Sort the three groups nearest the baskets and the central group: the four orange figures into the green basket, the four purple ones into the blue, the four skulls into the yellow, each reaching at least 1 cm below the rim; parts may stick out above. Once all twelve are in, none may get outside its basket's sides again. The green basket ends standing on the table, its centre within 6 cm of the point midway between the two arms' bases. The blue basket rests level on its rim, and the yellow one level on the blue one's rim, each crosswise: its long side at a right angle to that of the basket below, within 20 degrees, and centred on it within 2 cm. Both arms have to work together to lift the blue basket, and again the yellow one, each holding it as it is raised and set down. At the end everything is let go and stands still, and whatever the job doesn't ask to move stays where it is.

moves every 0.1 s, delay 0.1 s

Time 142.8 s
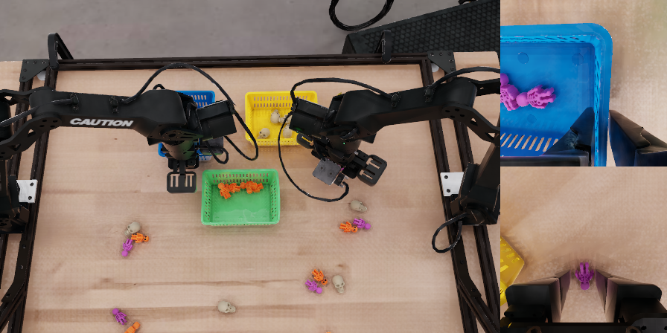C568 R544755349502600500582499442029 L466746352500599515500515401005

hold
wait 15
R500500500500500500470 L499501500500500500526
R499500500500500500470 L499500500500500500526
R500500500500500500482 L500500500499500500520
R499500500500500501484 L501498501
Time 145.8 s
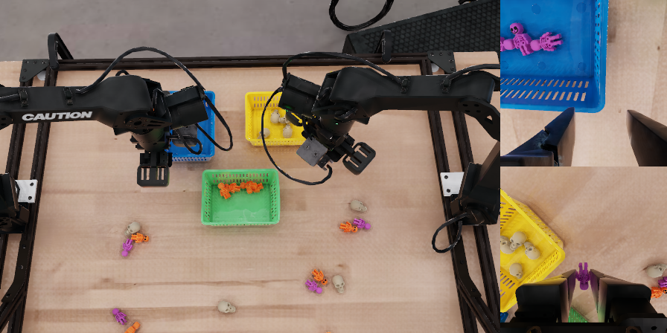C568 R533738353493600502571507430016 L453732351500599514500514401029

R465466511501514508490 L461473498
R464468512501515508490 L461472498
R463468513500515508490 L460472498
R463470512500514509490 L459472498
R462470512501514509490 L458472498
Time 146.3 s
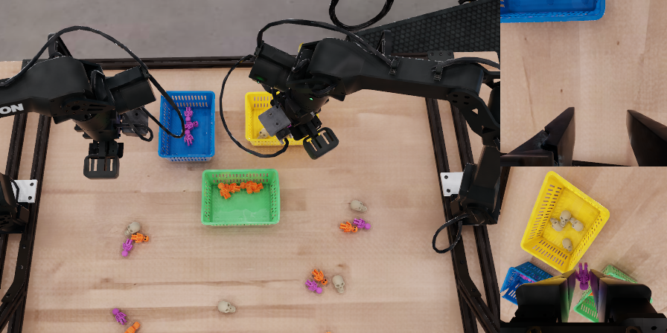C568 R514722358479598507550517415016 L433718350499599514500514401029

R478482507501509505490 L475483499
R493494503500504502490 L492494499
hold
hold
hold
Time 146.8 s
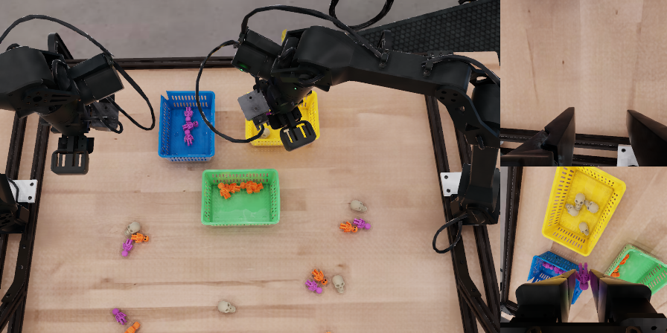C568 R507716360474596510540520410016 L425712350499599514499514401029

hold
R494503503500501501490
R478510508499505503490
R458520514498511507490
R442529519497516512490
R433537521496518515490
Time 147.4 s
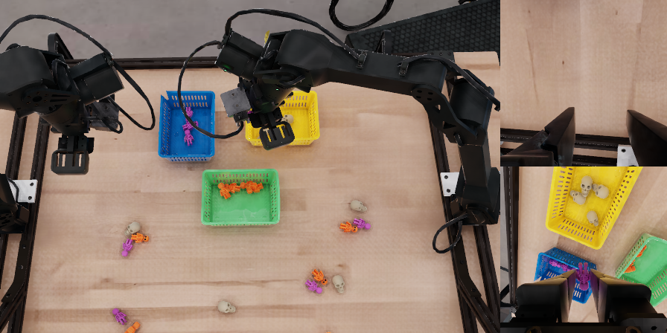C568 R495722364469594512529521407016 L425712350500599514499514401029

R432544520495519515490
R437545518494518515490
R447543515494516514490
R460534511495513511490
R476521506497508507490
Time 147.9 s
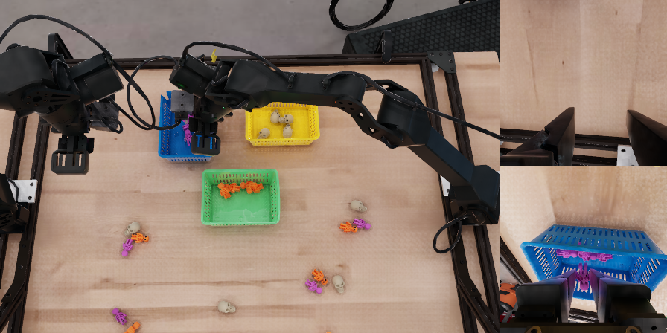C568 R466745373452586517494516401016 L425712350500599514499514401029

R490509502499503503490
R497501500
hold
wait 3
R500500500500500500515
R500501500500500500515
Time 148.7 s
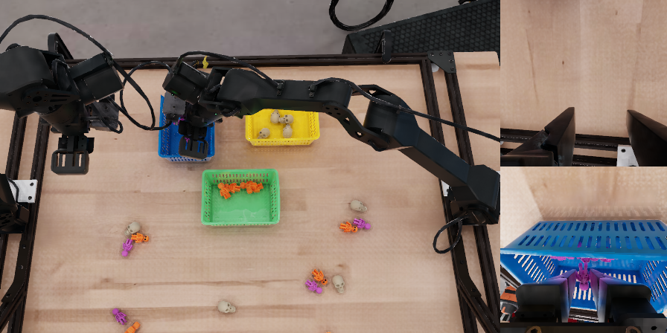C568 R461749373449584518489514402016 L425712350500599514499514401029

R500500500500500500512
hold
hold
hold
hold
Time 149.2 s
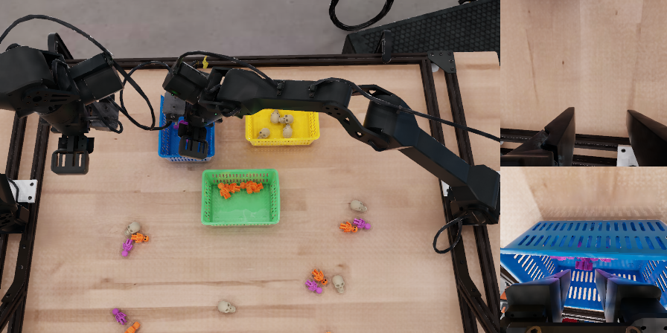C568 R461749373449584518489514402029 L425712350500599514499514401029

R507490498
R512480493
R516473490500497500500
R517470488501494501500
R516470485501492501500
R514470480501492501500
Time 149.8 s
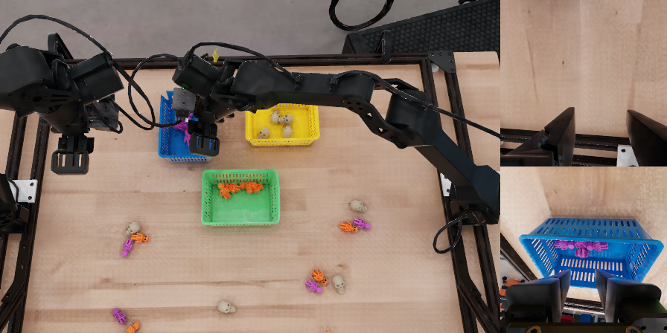C568 R468737370448584516494515401029 L425712350500599514499514401029

R508482486501495500500
R503494495
hold
hold
hold
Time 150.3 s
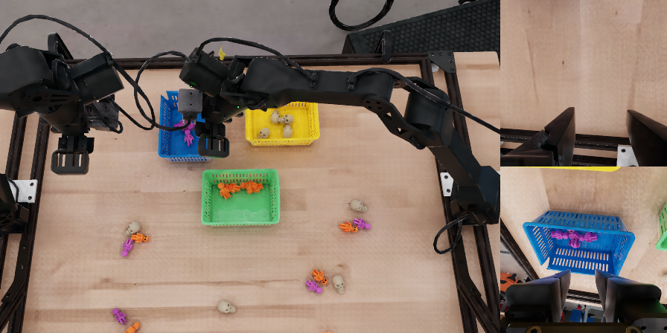C568 R470731366447584513500516401029 L425712350500599514499514401029

hold
R498508485499500499500
R498524457498500496500
R499528450498500495500
R500517470499500497500
R501503495
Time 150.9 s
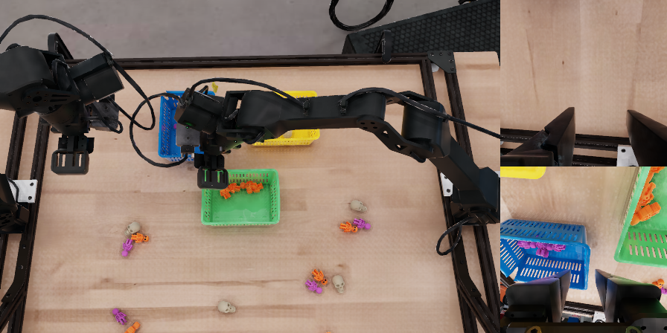C568 R470739351451586512501514401029 L425712350500599514499514401029

R500499502
hold
hold
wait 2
L504501502
L514504507497500499500
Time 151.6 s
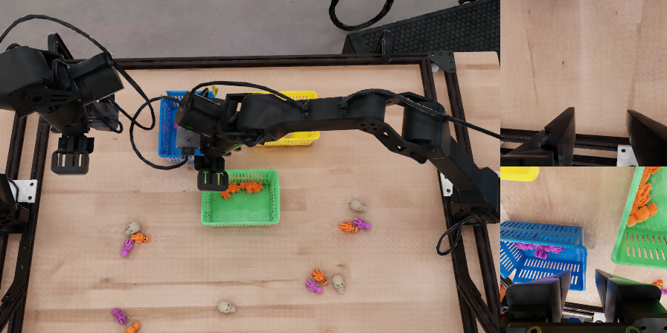C568 R470739351451586512500514401029 L425712350499599514499514401029

L528508516494500496500
L539513525491499494500
L547519533490500492500
L550525541490500490500
L548529547491500488500
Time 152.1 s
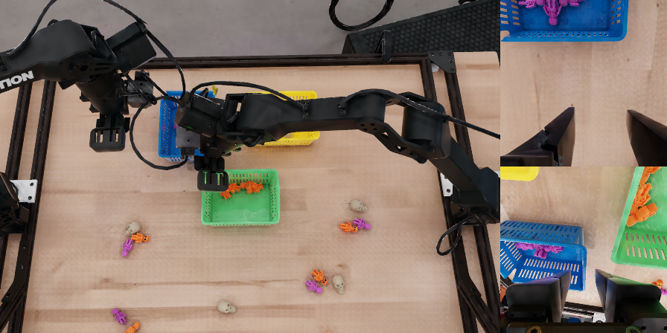C568 R470739351451586512500514401029 L442719361508600501501501400029

L542532552492500488500
L534534551493500488500
L526532545495500489500
L518525535497500492500
L510515522498500495500
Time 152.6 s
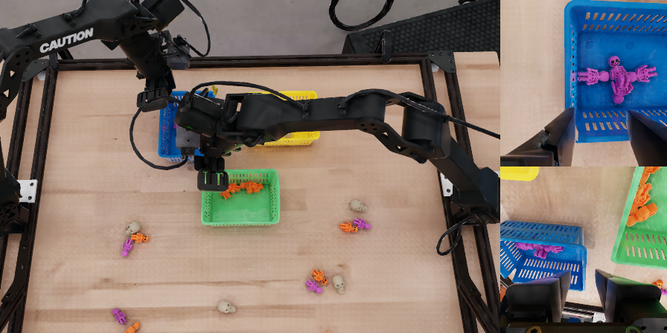C568 R470739351451586512500514401029 L459735384527596489501488401029

L504506509
L501501502
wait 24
R498503500 L501503499
R497506500 L503505499
R496506500 L503507499
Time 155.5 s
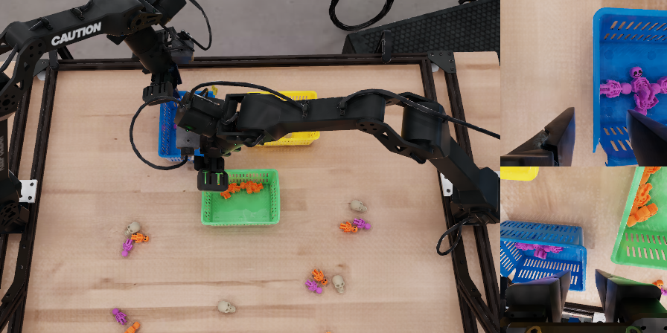C568 R470739351451586512500514401029 L461739388530594487500487401029

R496505501 L502506499
R496504502 L501505500
R497504501 L502504500
R498505501 L501505499
R497505501 L501505500
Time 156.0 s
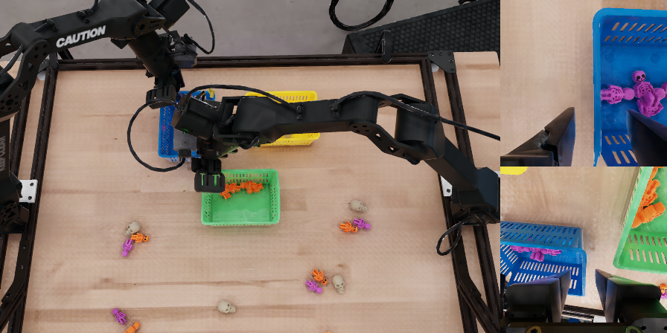C568 R469742351451586512500514401029 L462741388530594487500487401029

R497504501 L501505500
R498503501 L502504500
R498504501 L501504500
R497504501 L502504499
R497504501 L501504500
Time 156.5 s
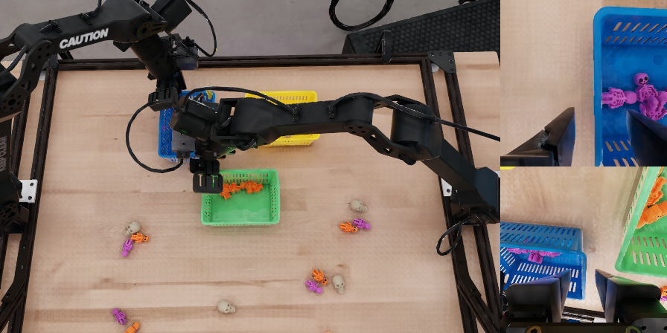C568 R468744352451586512500514401029 L463743387530594487500487401029

R497503501 L501505499
R497503501 L501505500
R497503500 L501505500
R498502501 L500503500
hold
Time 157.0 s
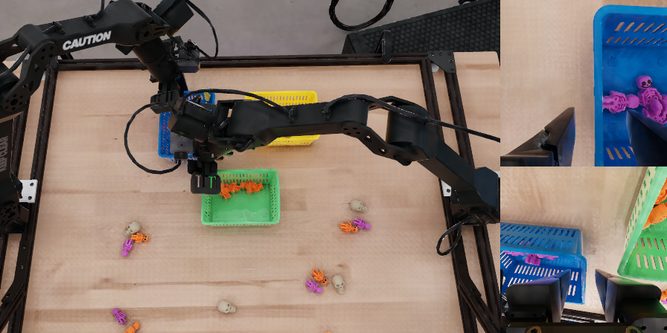C568 R466746352451586512500514401029 L463745387530594487500487401029

hold
hold
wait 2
R500500501500500500471 L501500500500500500471
R500500500500500500471 L501500500500500500470
R500499500500500500482 L500499500500500500482
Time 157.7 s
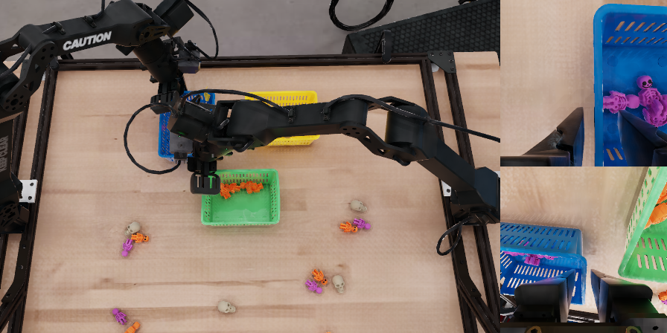C568 R466746352451586512500514401012 L463745387530594487500487401012

R500500501500500500495 L500500500500500500495
R500499501500500500495 L500500500500500500495
R500500500500500500495 L500500500500500500495
R500495501 L500496500
R501492500 L500491499
R501485498 L501485498
R503482496 L502483496
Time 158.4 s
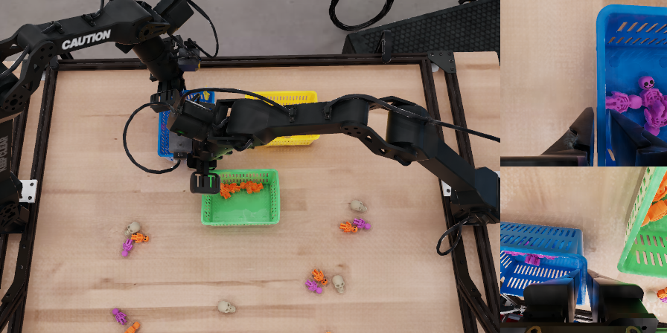C568 R466744352451586512501514401006 L463743387530595487501486401005

R507476491 L506476491
R509471488 L508471486
R512471482 L511470483
R514472481 L513472480
R515475478 L514475477
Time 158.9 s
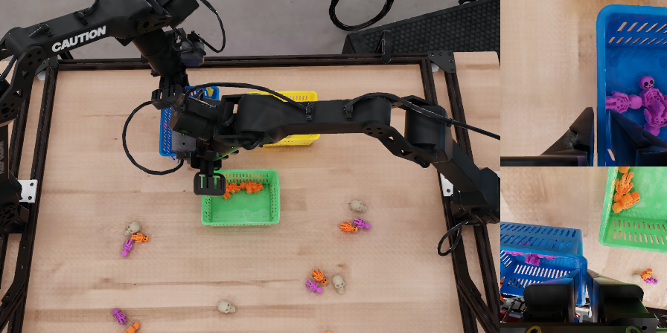C568 R470731346451586512501514401006 L467730381530595487500487401005

R515476476 L515476476
R510486485 L509486486
R504495495 L504495496
L500501500
hold
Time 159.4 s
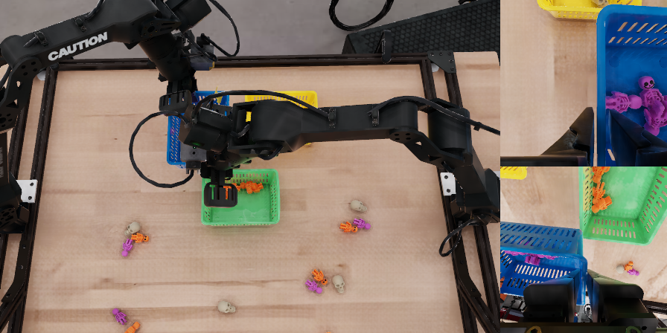C568 R475724339451586513501515401006 L472723374530595487501487401005

hold
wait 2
R503500496 L503500496
R506500490 L507500491
R507500488 L508500488
R507500488499500500495 L508499487
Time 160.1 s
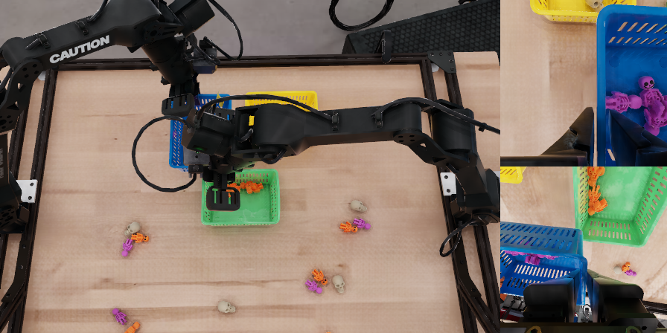C568 R477724337451586513501515401006 L474723372530595487501487401005

R508500489 L508500488
R508499489 L508500488
R508501489 L508500488
R507500488 L508500488
R507501490 L507500489499500499495
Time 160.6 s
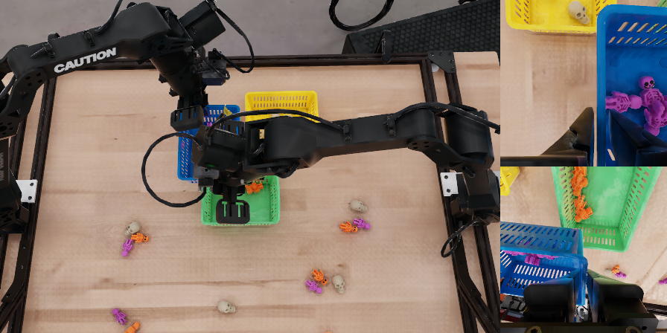C568 R481724331451586512501514401006 L478723366530595487501487401005

R508500489 L508499488
R508501489 L507502489
R508501488 L508500488
R508502489 L508501488
R507501489 L508500489
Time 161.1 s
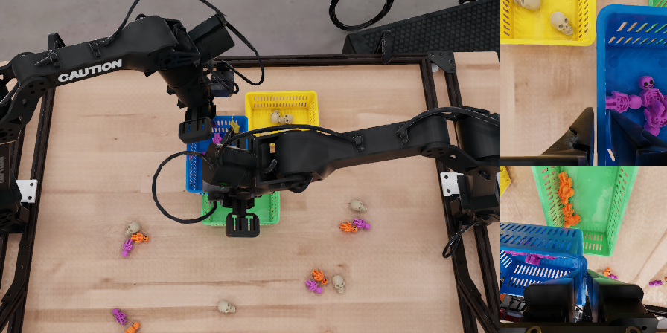C568 R485725325451586512501514401006 L481724361530594487501486401005

R507502489 L508501489
R508502489 L508501488
R508502488 L508502488
R507503489 L508502489
R504501493 L505501493
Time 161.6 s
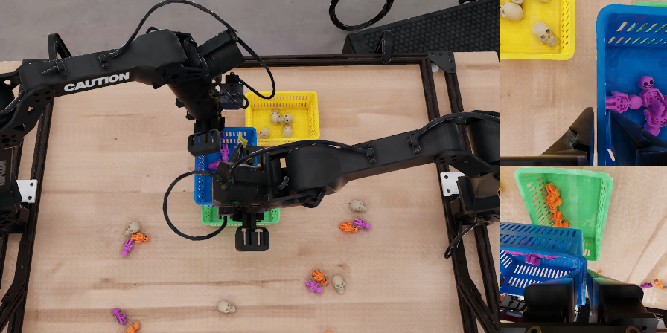C568 R489726320451586512501515401006 L485725355530594487501486401005

R504502494 L504502493
R505502494 L505502493
R505503493 L505503492
R504502494 L504503493
R503502495 L504503495
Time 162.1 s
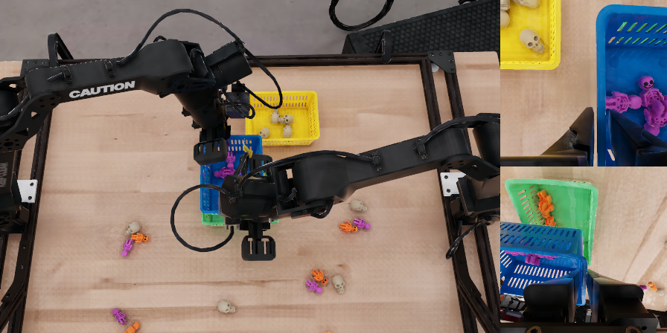C568 R491727316451586512501515401006 L488726352530594487501486401005

R503502495 L503503495
R503502496 L503502495
R503502496 L503502495
R503502496 L503503496
R502503498 L502504496
